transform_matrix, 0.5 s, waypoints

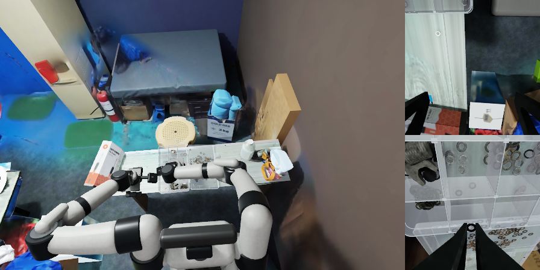R 397 77 83, 13 -17 -98, 99 5 13, 9. L 312 284 159, 2 0 -100, -100 0 -2, 89. Camera -87 -8 1194, 54 -3 -84, -8 -100 -1
right matrix: -0.023 0.991 0.135 0.397 0.984 0.047 -0.174 0.077 -0.178 0.128 -0.976 0.083; gripper: 0.009
left matrix: 0.001 -1.000 0.021 0.312 -1.000 -0.001 0.004 0.284 -0.004 -0.021 -1.000 0.159; gripper: 0.089

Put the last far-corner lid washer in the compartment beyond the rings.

right matrix: -0.021 0.990 0.142 0.399 0.983 0.047 -0.179 0.077 -0.183 0.136 -0.974 0.077; gripper: 0.002
left matrix: 0.000 -1.000 0.026 0.311 -1.000 0.000 0.000 0.284 0.000 -0.026 -1.000 0.159
